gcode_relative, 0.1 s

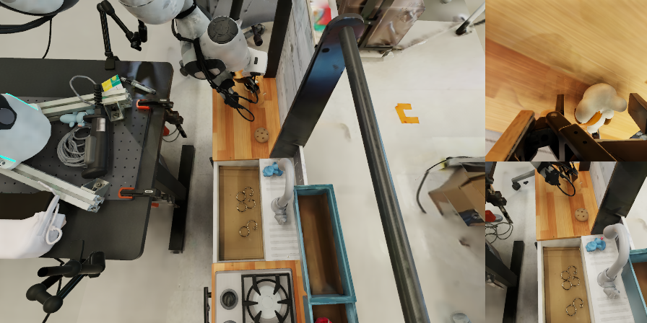R 571 343 132, 19 29 -94, -64 76 10, 67. Camera 592 -215 849, -3 33 -94, 100 8 0

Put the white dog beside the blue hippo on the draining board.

G91 G1 X0.0 Y0.0 Z0.0 A0.0 B0.0 C0.0 S66.8
